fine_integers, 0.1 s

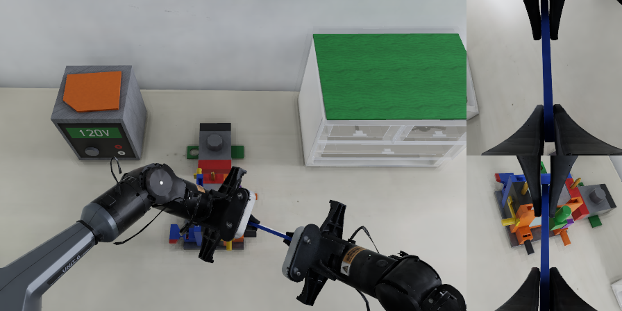R 208 -98 231, 50 52 -70, 87 -35 36, 6. L 242 -26 219, 2 -71 -71, -87 34 -36, 6. Camera 4 4 865, 51 0 -86, 1 -100 0
20845,-9789,23068,-22009,-17288,-11707,591,24159,-2620,21926,13141,-22489,9395,581

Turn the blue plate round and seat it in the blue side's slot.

20839,-9793,23159,-22009,-17287,-11707,0,24160,-2620,21926,13169,-22421,9333,2046
